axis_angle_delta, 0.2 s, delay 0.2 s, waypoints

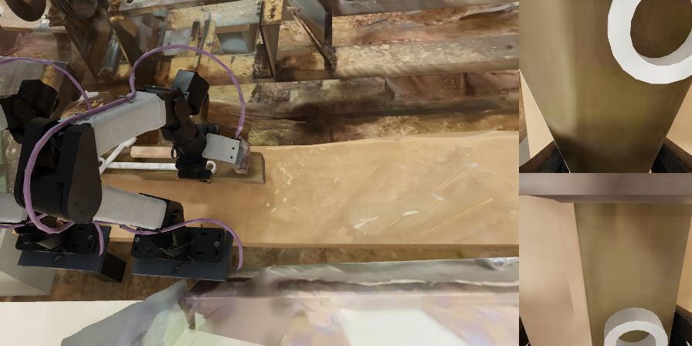R 179 -188 56, 3 -5 -100, -100 5 -3, 70. L 172 151 58, 2 2 -100, -99 -16 -2, 51. Camera -253 -547 886, 43 26 -87, 12 -97 -23

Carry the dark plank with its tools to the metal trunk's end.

right position: -0.7 -0.2 -2.8; rotation: -0.12 0.99 0.00 4.0; gripper: 2.9
left position: -0.8 -0.2 -1.8; rotation: -0.28 0.96 0.00 3.5; gripper: 1.1
